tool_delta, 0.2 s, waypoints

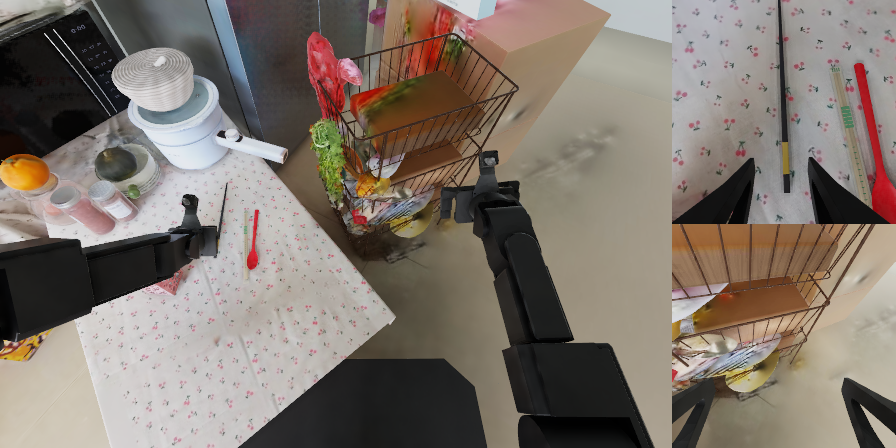R 287 524 390, 7 56 83, 99 -14 1, 99. L -327 667 353, -5 81 59, 100 4 3, 41. Base. Camera 733, 0 86 50, 100 0 0

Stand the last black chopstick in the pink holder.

R500500500 L490503513501506496501 B500500501
